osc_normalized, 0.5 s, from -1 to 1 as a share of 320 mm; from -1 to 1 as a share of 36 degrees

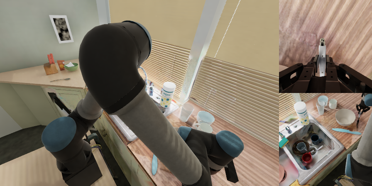R 429 -431 253, 0 0 -100, -87 -50 0, 15. Camera 63 -386 874, 53 60 -59, 77 -64 4

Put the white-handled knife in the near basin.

[-0.015, 0.065, 0.089, -0.002, -0.001, -0.176, 0.99]
